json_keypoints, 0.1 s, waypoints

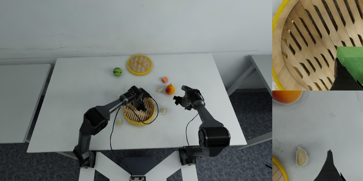R 285 -297 103, 19 -1 -98, -48 -87 -8, 54. L 293 -16 72, 5 -6 -100, -73 -68 1, 27. Camera -130 -6 996, 52 0 -86, -2 -100 -2
{"right": {"points": [263.2, -296.2, 221.3, 303.3, -265.2, 106.5, 267.7, -329.3, 100.4]}, "left": {"points": [287.5, -8.0, 191.4, 275.9, -31.9, 72.0, 310.8, 0.3, 71.6]}}

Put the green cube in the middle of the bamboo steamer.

{"right": {"points": [263.1, -296.4, 221.3, 303.2, -265.5, 106.4, 267.4, -330.0, 100.3]}, "left": {"points": [285.8, -12.8, 172.3, 276.8, -34.7, 52.8, 307.2, -6.4, 52.6]}}
